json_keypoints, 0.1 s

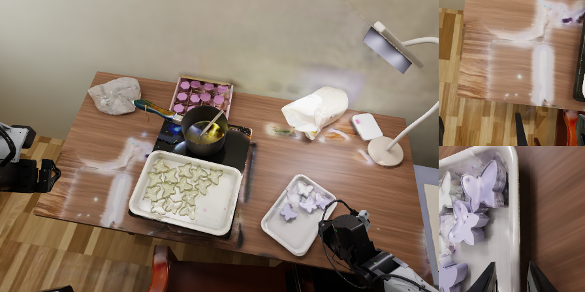R 257 -291 41, 62 10 -78, -52 -69 -50, 25. L 269 446 301, 46 1 -89, 0 -100 0, 98. Camera 16 32 913, 50 1 -87, 5 -100 2
{"right": {"points": [183.2, -303.5, 134.4, 268.9, -275.5, 52.1, 245.4, -306.8, 29.3]}, "left": {"points": [213.0, 445.5, 407.7, 269.1, 387.1, 301.2, 268.5, 505.3, 301.7]}}

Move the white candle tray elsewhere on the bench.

{"right": {"points": [186.9, -302.8, 126.6, 271.0, -274.2, 42.9, 247.7, -305.4, 20.8]}}
